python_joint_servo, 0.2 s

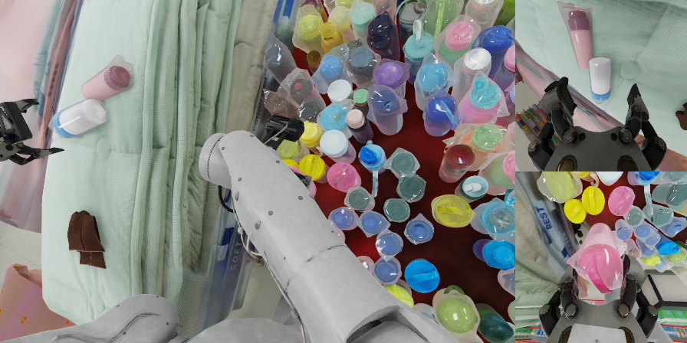R joints 44 -112 -32 -63 85 57 54, 347 165 329, -1 6 -100, 8 -99 -6, 78. L joints 62 62 -41 -81 56 -57 45, 275 627 582, 56 4 -83, -73 -46 -52, 95. Camera 359 -92 977, -1 47 -88, 37 -82 -44
right.servo_j([0.767, -1.954, -0.553, -1.096, 1.483, 0.995, 0.935])
right.gripper.move(0.078)
left.servo_j([1.087, 1.079, -0.711, -1.412, 0.986, -0.986, 0.789])
left.gripper.move(0.095)

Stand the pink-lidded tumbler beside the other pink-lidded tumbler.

right.servo_j([0.780, -2.010, -0.619, -1.082, 1.555, 0.999, 0.908])
right.gripper.move(0.048)
left.servo_j([1.164, 1.072, -0.677, -1.342, 1.026, -0.961, 0.865])
left.gripper.move(0.096)
